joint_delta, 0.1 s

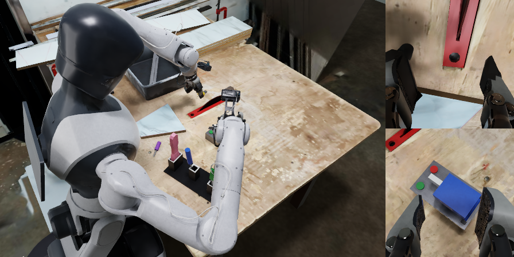R joints -15 -35 32 -110 -9 -1 49, 501 -85 222, 52 67 -53, 79 -61 0, 53. L joints 131 74 -109 -83 -85 23 -34, 532 233 108, 24 0 -97, 25 -97 6, 62. Camera -51 -719 1037, 35 59 -73, 86 -51 0

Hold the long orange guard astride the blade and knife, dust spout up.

R500500500500500500500499 L408435507350443551539516
